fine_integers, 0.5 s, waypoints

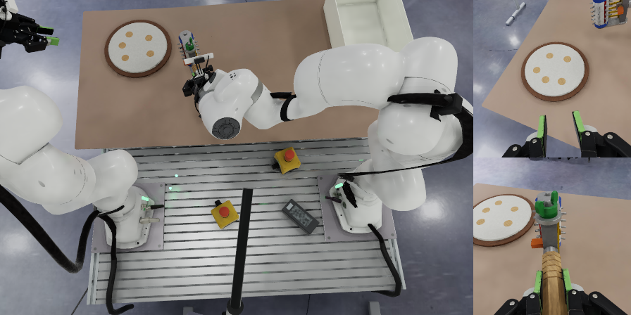R 348 116 148, 79 24 -57, 30 -96 1, 28. L 461 555 235, 35 -62 -71, -87 -49 0, 40. Camera -219 21 1083, 29 -1 -96, -6 -100 -1
34822,11577,14758,-26442,-4065,-13824,2799,46095,55519,23542,22372,-13104,9255,4001

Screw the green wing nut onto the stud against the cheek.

35540,12805,10282,-23533,-6079,-15338,0,46100,55516,23552,22370,-13103,9262,4010
